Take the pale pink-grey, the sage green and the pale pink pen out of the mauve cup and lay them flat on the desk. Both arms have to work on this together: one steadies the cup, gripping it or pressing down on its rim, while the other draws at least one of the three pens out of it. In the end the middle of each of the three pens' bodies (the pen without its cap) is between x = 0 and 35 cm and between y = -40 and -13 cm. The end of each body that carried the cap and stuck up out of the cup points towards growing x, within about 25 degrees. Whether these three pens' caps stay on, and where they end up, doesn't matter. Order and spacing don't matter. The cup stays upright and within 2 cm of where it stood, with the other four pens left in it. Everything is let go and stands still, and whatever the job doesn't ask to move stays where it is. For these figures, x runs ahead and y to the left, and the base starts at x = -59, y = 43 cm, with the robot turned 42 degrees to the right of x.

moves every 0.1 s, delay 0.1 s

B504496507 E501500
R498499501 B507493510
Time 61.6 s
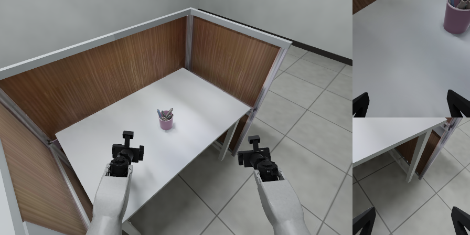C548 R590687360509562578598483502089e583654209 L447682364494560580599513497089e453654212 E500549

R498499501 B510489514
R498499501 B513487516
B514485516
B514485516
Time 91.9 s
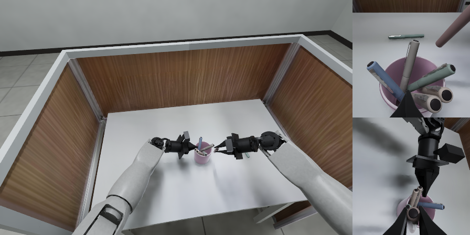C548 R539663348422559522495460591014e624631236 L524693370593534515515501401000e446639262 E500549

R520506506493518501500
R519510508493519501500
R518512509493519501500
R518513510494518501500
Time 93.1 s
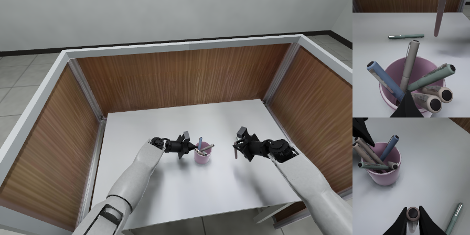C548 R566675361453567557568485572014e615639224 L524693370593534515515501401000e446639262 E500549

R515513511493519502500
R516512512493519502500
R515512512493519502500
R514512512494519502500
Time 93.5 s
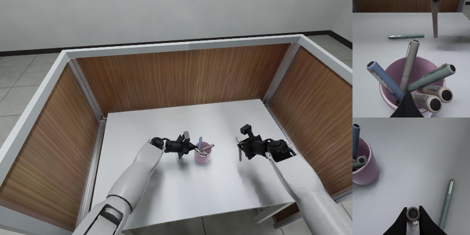C548 R574681365469573561585493552014e606643225 L524693370593534515515501401000e446639262 E500549

R514512512494518502500
R509513518495516502500
R508513524496514502500
R501514530497509501500
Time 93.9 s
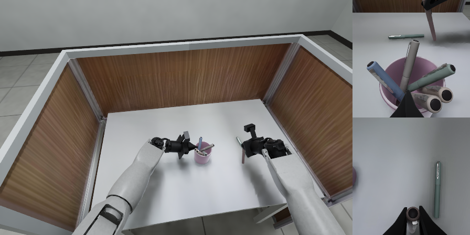C548 R581687370483578560595498530014e594647229 L524693370593534515515501401000e446639262 E500549

R496515534498504501500
R497510530
R497512528
R496519528499501499500
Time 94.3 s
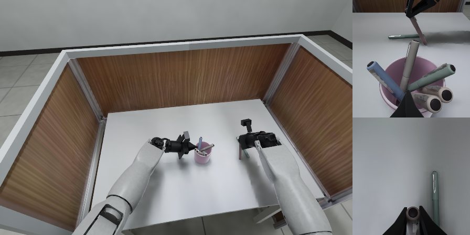C548 R581692381485579560597501524014e587646241 L524693370593534515515501401000e446639262 E500549

R496523526
R494528522496500498500
R495530518496500499500
R497528515496500499500
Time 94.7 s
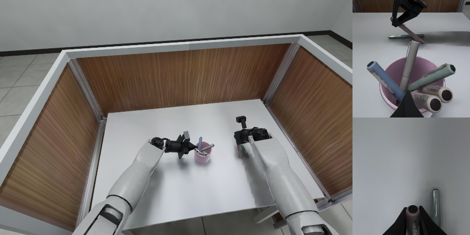C548 R580700391486580559597500523014e584642252 L524693370593534515515501401000e446639262 E500549

R497523511
R497519507
R498517505498500499500
R498514504
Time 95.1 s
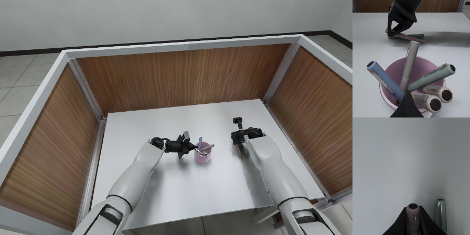C548 R579709395486582556597501523014e581639259 L524693370593534515515501401000e446639262 E500549

R498508503
R498505503
R498506503
R498507503
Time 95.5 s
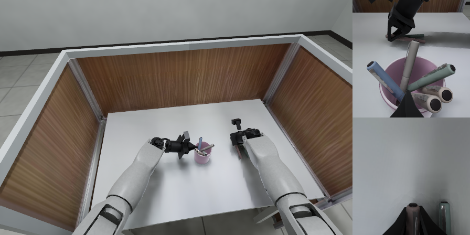C548 R579712396487583555597501523014e580638262 L524693370593534515515501401000e446639262 E500549

R498507503
R498505503
R498504502
R498502502500500499516
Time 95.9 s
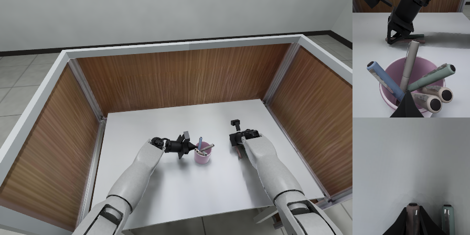C548 R579715397487583555597501523014e579637264 L524693370593534515515501401000e446639262 E500549

R498501501500500499516
R498500501501500500511
R498499502
R499498502
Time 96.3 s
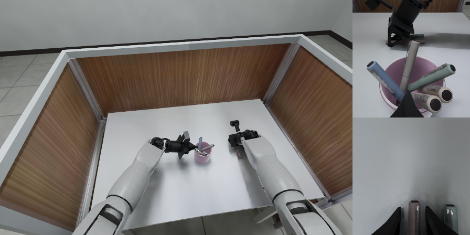C548 R578716397487583554597500523029e578637264 L524693370593534515515501401000e446639262 E500549

R499498502
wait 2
R500495498
R500491496501499501500
R500484490502498503500
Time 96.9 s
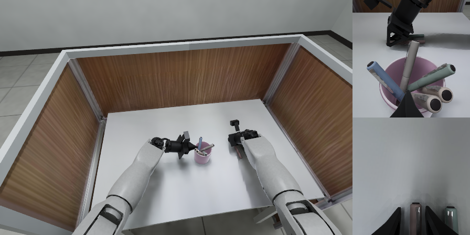C548 R577714397487582556597500523029e579637263 L524693370593534515515501401000e446639262 E500549

R501482483503498505500
R501481476506497508500
R497482471507496510500
R490486468509494512500
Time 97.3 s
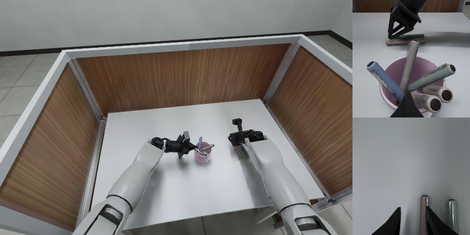C548 R575705392477576561596507527029e582642253 L524693370593534515515501401000e446639262 E500549

R485488468510494513500
R484489468510494514500
R484489468510494513500
R485488469510494513500
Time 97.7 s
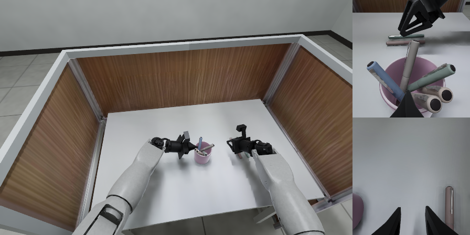C548 R568699381459560568591520537029e585647237 L524693370593534515515501401000e446639262 E500549

R485488470510494513500
R484488470510494513500
R483488471510494513500
R479491478508495512500
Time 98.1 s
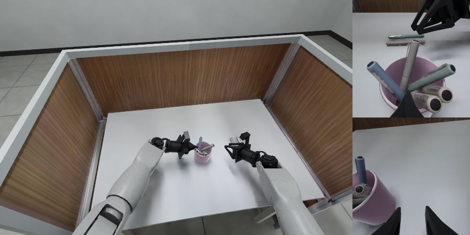C548 R562693371443540572582529549029e585650226 L524693370593534515515501401000e446639262 E500549

R477495486507496510500
R481498492504497507500
R483499499503498505500
R487502502502499503500
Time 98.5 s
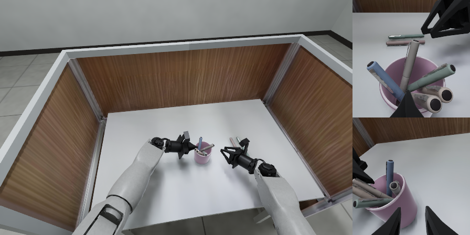C548 R554691365436527572576534556029e582651221 L524693370593534515515501401000e446639262 E500549

R487502503502499503500
R488499503502499503500
R489499503
R494500502
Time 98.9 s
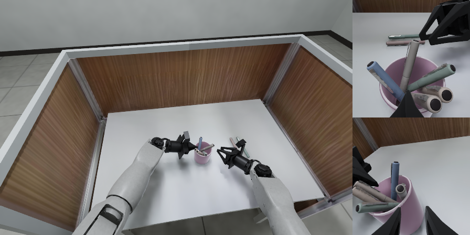C548 R550692366434523572574535557029e579651222 L524693370593534515515501401000e446639262 E500549

R495500502
R495500503501499501500
R493501504
R493501503
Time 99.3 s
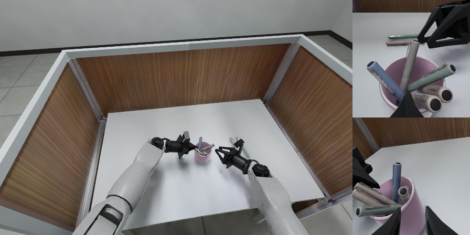C548 R548692367434522572574535558029e578651223 L524693370593534515515501401000e446639262 E500549

R496499502
R498499501
hold
hold
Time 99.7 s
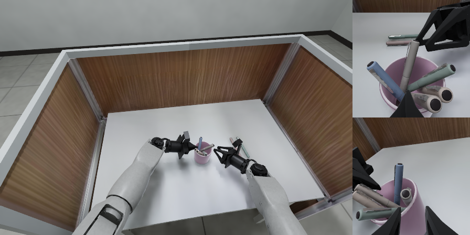C548 R547692367433521571573535558029e577651224 L524693370593534515515501401000e446639262 E500549

R497498501
R494496501
R488496505
R483498509
R485499510
R489500510
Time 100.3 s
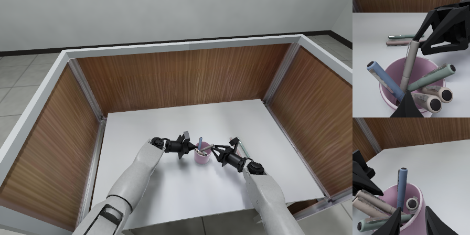C548 R542691369433521571573535559029e576651226 L524693370593534515515501401000e446639262 E500549

R496501505500500500495
R499501502500500500495
R500501501500500500492
R500501501500500500492
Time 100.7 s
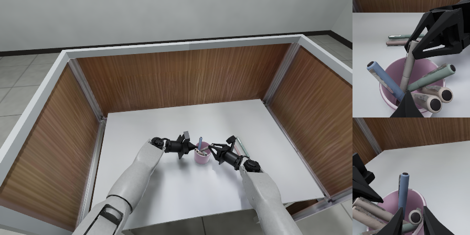C548 R540691371433520571573536559023e574651228 L524693370593534515515501401000e446639262 E500549

R500500501500500500492
R500500501500500500493
R501497500500500500494
R503495499500500500495
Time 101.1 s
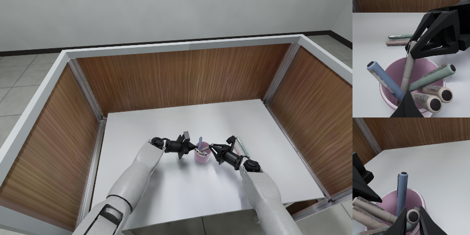C548 R540692372433521571573536559015e574651228 L524693370593534515515501401000e446639262 E500549

R509486496500500500495
R515477495500500500506
R523467492
R530465490
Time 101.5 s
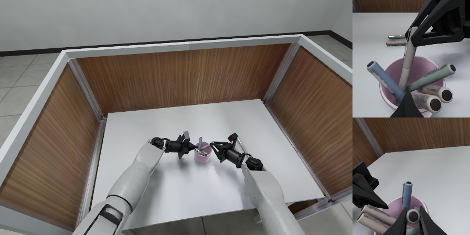C548 R542684371433520571573536559014e576651226 L524693370593534515515501401000e446639262 E500549

R530462489
R528462489
R521469490
R516477492
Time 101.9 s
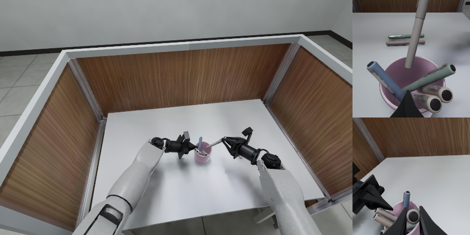C548 R552671368433520571573536558014e582651221 L524693370593534515515501401000e446639262 E500549

R507490495
R502499497
R499501498
R499501498
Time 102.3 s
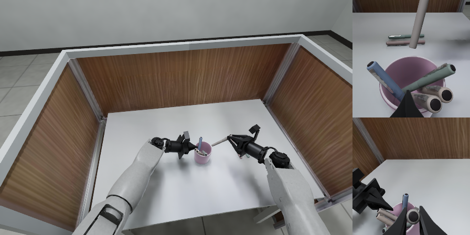C548 R557665367433521572574535558014e585650219 L524693370593534515515501401000e446639262 E500549

R499501498
R499501498
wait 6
R504499501499501498500 L500499501
R508497501499502496500 L499497501
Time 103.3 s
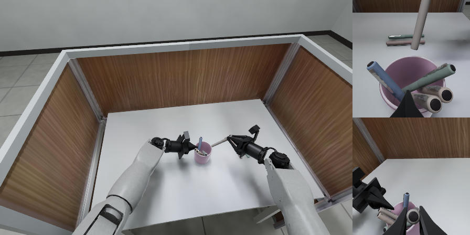C548 R557666366433521571573535558015e585650219 L524693370593534515515501401000e446639262 E500549

R515495502498505492500 L494493502
R522494503496507489500 L490488502
R525500501495509487500 L483482500500500499514
R525504500494510485500 L475477500501500499505
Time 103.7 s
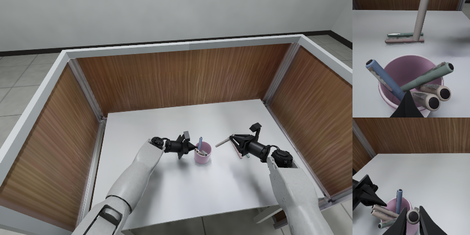C548 R561664367441531574580530551015e587650218 L523693368592537513515499401001e445640261 E500549

R517517495493510485500 L472473501502499498509
R511524491493509485500 L471470502502499497500
R506528489491508486500 L473469501502499497519
R505528488490507486500 L474470499501500498515
